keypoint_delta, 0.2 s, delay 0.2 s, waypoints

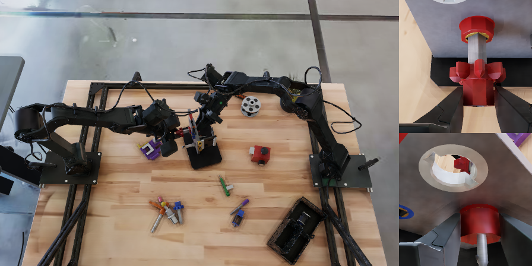R -9 943 446, -63 44 -64, -22 68 70, 26. L -86 943 419, 59 79 17, 29 0 -96, 20. Camera 1030, 0 91 41, 100 0 0

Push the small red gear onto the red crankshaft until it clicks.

R502499500495518518506483482 L502500500494500519506500481
